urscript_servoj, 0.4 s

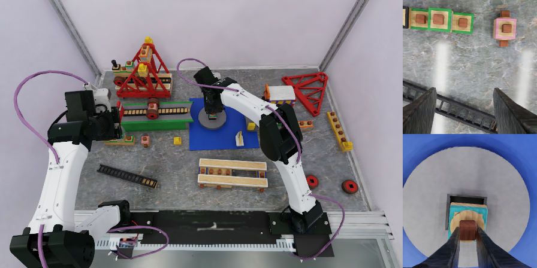R joints 36 134 115 -45 15 27, 445 -14 64, 50 5 -87, 10 -100 0, 13. L joints 6 61 61 -50 1 2, 267 330 201, 64 4 -77, 6 -100 0, 45. Camera -110 4 850, 49 3 -87, 1 -100 -3
servoj([0.6247, 2.3314, 2.0013, -0.7834, 0.2659, 0.4726]) # right
rq_move(218) # right
servoj([0.1058, 1.0648, 1.0689, -0.8717, 0.0253, 0.0279]) # left
rq_move(123) # left

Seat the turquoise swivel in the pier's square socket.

servoj([0.6238, 2.3395, 2.0028, -0.7771, 0.2660, 0.4721]) # right
rq_move(255) # right
rq_move(121) # left
